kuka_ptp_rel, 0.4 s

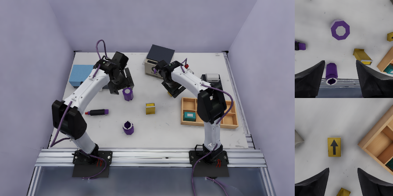R joints 32 116 97 -70 27 87, 355 -129 88, 25 -37 -89, -82 -57 0, 67. L joints -25 96 90 -64 -6 -43, 319 139 171, 34 -6 -94, 28 -95 16, 72. Camera -150 10 957, 47 1 -88, 0 -100 -1

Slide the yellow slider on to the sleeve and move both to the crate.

R: PTP_REL {A1 1.96, A2 3.86, A3 -0.63, A4 3.22, A5 6.16, A6 1.68}
R: GRIP(66.4)
L: PTP_REL {A1 0.10, A2 0.02, A3 0.08, A4 0.09, A5 0.12, A6 -0.15}
L: GRIP(72.8)
